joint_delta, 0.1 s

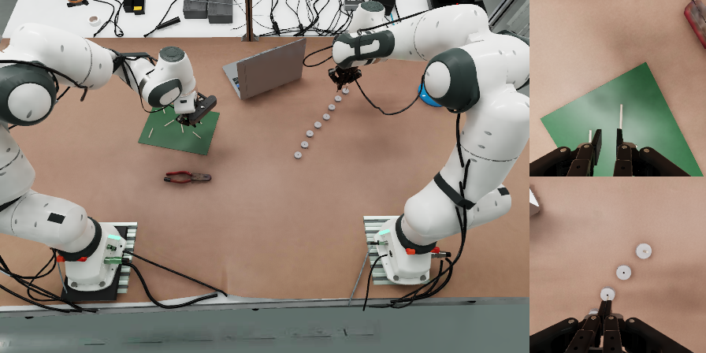R joints 13 23 2 -113 2 137 15, 593 -365 117, -1 2 -100, -2 -100 -2, 3. L joints -13 20 -20 -128 15 147 85, 455 212 79, 0 -1 -100, -75 66 -1, 22. Camera -222 -25 1076, 40 -3 -91, -3 -100 2

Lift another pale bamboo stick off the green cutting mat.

R492563488537483523487497 L501530523481529547500499
